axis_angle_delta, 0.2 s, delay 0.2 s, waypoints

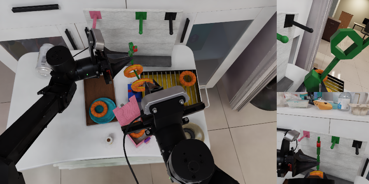R 343 -15 341, 95 31 -8, 31 -95 0, 16. L 487 43 222, 32 -95 -1, -89 -30 36, 18. Camera 158 12 761, 38 0 -93, 1 -100 0

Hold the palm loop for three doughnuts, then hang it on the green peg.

right position: 3.6 0.7 -1.8; rotation: 0.54 -0.70 0.47 0.2; gripper: 0.0
left position: 0.0 0.0 -0.1; rotation: -0.85 -0.09 -0.52 0.3; gripper: 0.0
